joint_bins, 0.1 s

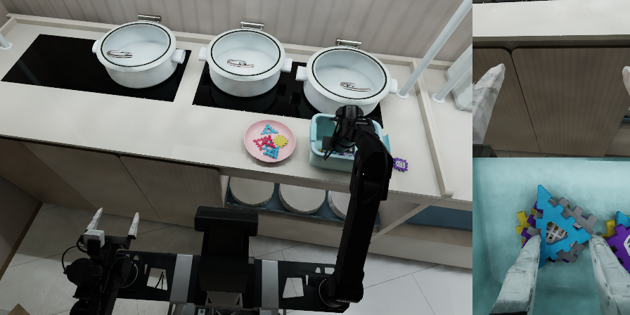R joints -3 131 -109 49 1 2, 467 -345 31, 31 1 -95, -5 -100 -3, 42. L joints -1 2 1 -1 -1 2, 134 330 112, 100 -1 -6, -1 -100 -6, 99. Camera -120 -27 894, 52 3 -85, 8 -100 1

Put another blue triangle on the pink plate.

128 127 121 136 128 128 88 128 128 128 128 128 128 255
